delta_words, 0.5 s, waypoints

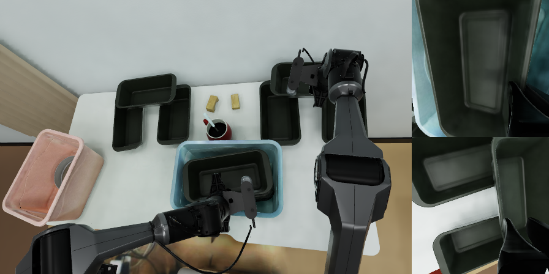R 146 699 414, -7 94 33, 29 -30 91, 23. L -129 711 109, 4 95 31, 8 30 -95, 7. Camera 880, -24 90 37, 97 26 0

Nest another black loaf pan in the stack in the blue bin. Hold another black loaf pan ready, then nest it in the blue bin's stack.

R down 4 near 2 tipnear 1 close 1 L right 0 tipaway 0 open 16
